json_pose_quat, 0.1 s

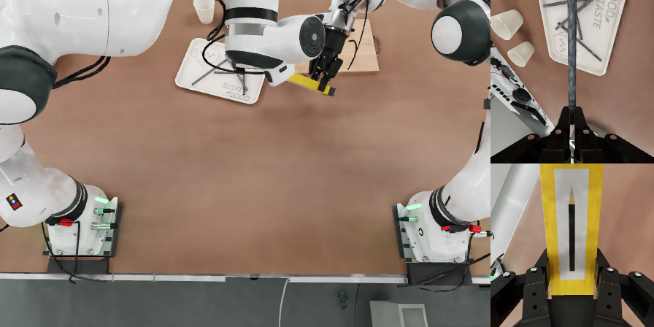R 385 -187 112, -82 29 -49, 57 44 -70, 45. L 376 72 291, 50 46 -73, -87 25 -44, 7. Camera -222 21 1028, 35 2 -94, 2 -100 -1
{"right": {"position": [0.385, -0.187, 0.112], "rotation": [0.484, -0.508, -0.697, 0.147], "gripper": 0.045}, "left": {"position": [0.376, 0.072, 0.291], "rotation": [0.365, -0.613, 0.700, 0.009], "gripper": 0.007}}

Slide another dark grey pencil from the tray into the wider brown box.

{"right": {"position": [0.384, -0.187, 0.112], "gripper": 0.005}, "left": {"position": [0.374, 0.065, 0.285], "rotation": [0.362, -0.613, 0.702, 0.012], "gripper": 0.000}}
